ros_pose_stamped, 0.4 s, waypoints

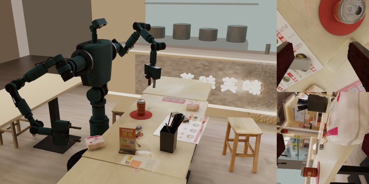R 117 -463 68, 95 30 -9, -3 -18 -98, 74. L 416 63 260, -3 -3 -100, -79 61 1, 50. Camera 951 -1672 868, -32 88 -34, 94 35 0
right_pose: {position: {x: 0.1169, y: -0.4632, z: 0.0684}, orientation: {x: -0.629, y: 0.386, z: -0.443, w: 0.510}}
right_gripper: {position: 0.0738}
left_pose: {position: {x: 0.4162, y: 0.0628, z: 0.2602}, orientation: {x: 0.442, y: -0.897, z: 0.005, w: 0.018}}
left_gripper: {position: 0.0498}

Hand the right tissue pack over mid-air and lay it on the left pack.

right_pose: {position: {x: 0.1119, y: -0.4627, z: 0.0253}, orientation: {x: -0.576, y: 0.426, z: -0.412, w: 0.563}}
right_gripper: {position: 0.0735}
left_pose: {position: {x: 0.4166, y: 0.0624, z: 0.2604}, orientation: {x: 0.442, y: -0.897, z: 0.007, w: 0.016}}
